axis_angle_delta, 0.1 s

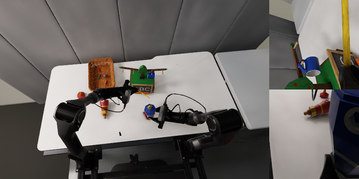R 191 -91 137, 35 83 -44, 93 -38 1, 43. L 338 -13 179, 23 -89 -39, -47 25 -85, 6. Camera -80 21 982, 47 -3 -88, -9 -100 -1

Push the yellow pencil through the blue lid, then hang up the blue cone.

right gripper: 3.0
left position: -0.8 0.1 2.1; rotation: -0.01 -0.47 -0.88 18.7; gripper: 0.0
